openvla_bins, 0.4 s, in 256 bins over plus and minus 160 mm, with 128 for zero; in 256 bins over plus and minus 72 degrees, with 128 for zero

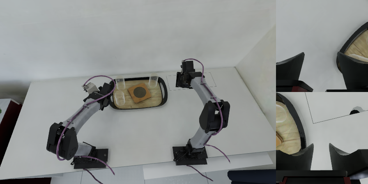R 300 -45 981, 4 -1 100, 99 10 -4, 40. L -270 67 911, -56 -7 82, 67 -63 40, 87. Camera 962, 1 -51 -86

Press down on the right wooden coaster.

128 128 129 128 128 128 117 128 128 128 128 128 128 254
